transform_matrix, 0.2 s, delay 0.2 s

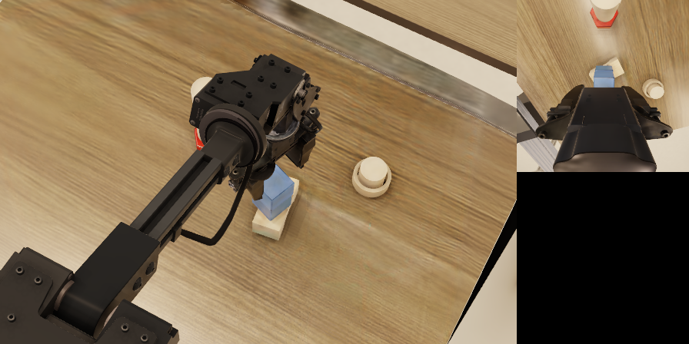R 306 7 123, -1 0 -100, 94 -35 -1, 44. Camera 12 -138 848, 36 20 -91, 48 -87 0
matrix: 0.350 0.937 -0.007 0.306 0.937 -0.350 -0.002 0.007 -0.004 -0.005 -1.000 0.123; gripper: 0.044

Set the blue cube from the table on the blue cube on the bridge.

matrix: 0.349 0.937 -0.004 0.306 0.937 -0.349 -0.003 0.007 -0.004 -0.002 -1.000 0.124
